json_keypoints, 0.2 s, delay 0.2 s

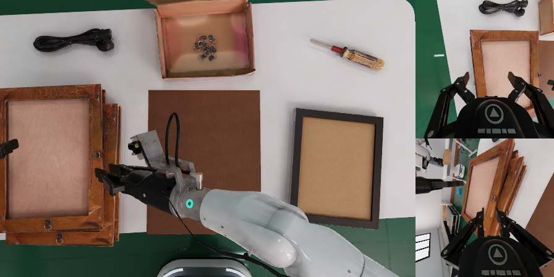R 426 213 128, 19 78 -60, 27 -63 -73, 32. L 493 458 120, 35 -23 -91, -5 -97 23, 103. Camera 447 -6 856, 7 -1 -100, 0 -100 1
{"right": {"points": [403.5, 120.4, 200.2, 419.2, 229.8, 146.8, 433.2, 197.0, 109.0]}, "left": {"points": [451.2, 486.3, 228.9, 490.0, 398.4, 134.3, 496.7, 518.1, 106.0]}}

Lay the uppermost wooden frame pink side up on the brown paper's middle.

{"right": {"points": [400.6, 121.1, 195.5, 414.5, 230.2, 141.0, 428.6, 198.0, 104.0]}, "left": {"points": [445.0, 487.1, 224.8, 483.0, 399.8, 129.3, 486.8, 519.6, 100.7]}}
